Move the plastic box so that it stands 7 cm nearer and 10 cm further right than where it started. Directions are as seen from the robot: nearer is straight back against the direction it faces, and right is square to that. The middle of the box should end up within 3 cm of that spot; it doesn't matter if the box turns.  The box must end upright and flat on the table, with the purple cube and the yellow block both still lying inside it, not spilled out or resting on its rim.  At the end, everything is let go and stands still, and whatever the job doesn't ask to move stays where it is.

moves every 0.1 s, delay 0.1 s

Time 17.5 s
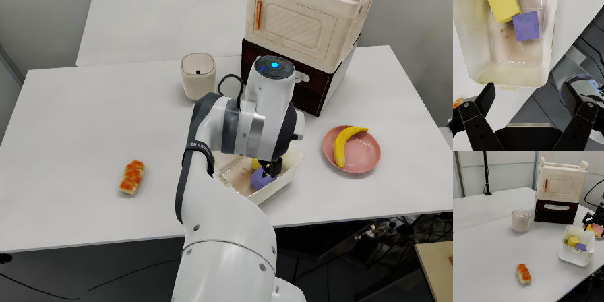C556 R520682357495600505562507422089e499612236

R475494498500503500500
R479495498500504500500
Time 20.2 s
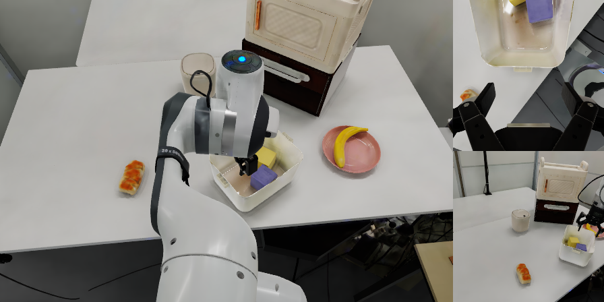C556 R507679357495600505559507420089e499613233

hold
hold
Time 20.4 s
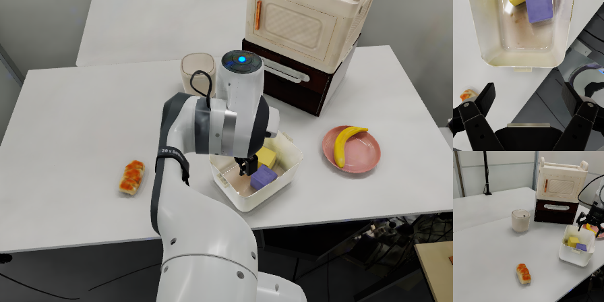C556 R507679356495600505559507420089e499613233

hold
hold
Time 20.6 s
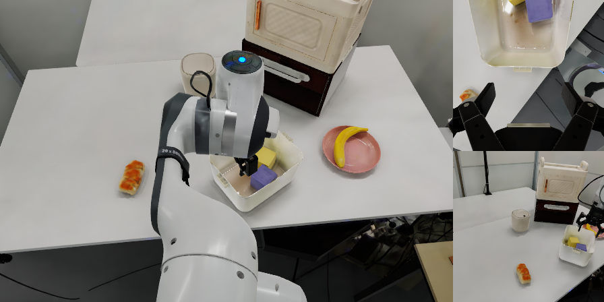C556 R507679356495600505559507420089e499613233

done
